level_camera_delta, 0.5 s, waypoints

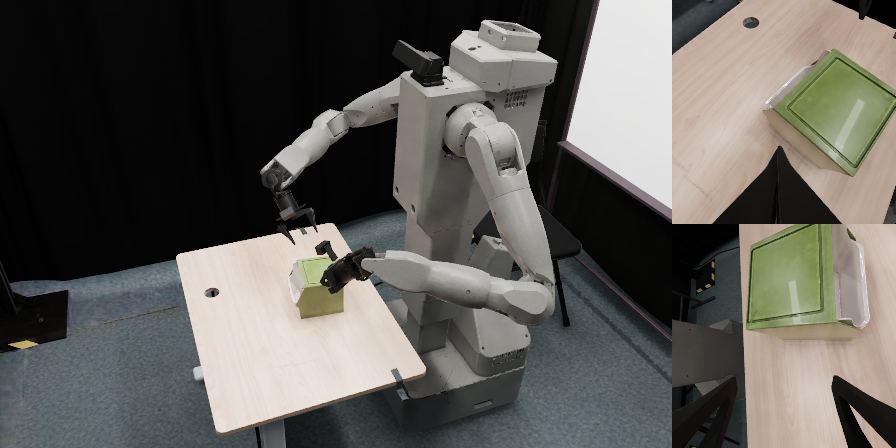R -102 1126 1581, 49 74 -46, -87 45 -20, 80. L -36 1125 1344, -57 70 43, 60 0 80, 0. Camera 1298, 0 56 83, 100 0 0

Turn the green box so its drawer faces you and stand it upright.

R506545490500502499500 L498545501500502501500
